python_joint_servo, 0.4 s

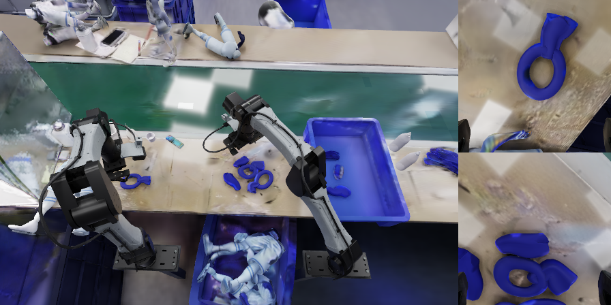R joints 39 146 146 -86 1 0, 392 5 101, 7 4 -100, 62 -78 1, 95. L joints 23 97 75 -67 0 89, 279 430 114, 0 1 -100, -91 -40 -1, 97. Camera -107 48 922, 50 1 -87, 3 -100 1
right.servo_j([0.678, 2.545, 2.552, -1.495, 0.010, 0.009])
right.gripper.move(0.095)
left.servo_j([0.400, 1.696, 1.302, -1.172, -0.006, 1.556])
left.gripper.move(0.097)

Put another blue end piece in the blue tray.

right.servo_j([0.684, 2.608, 2.560, -1.507, -0.001, 0.004])
left.gripper.move(0.098)
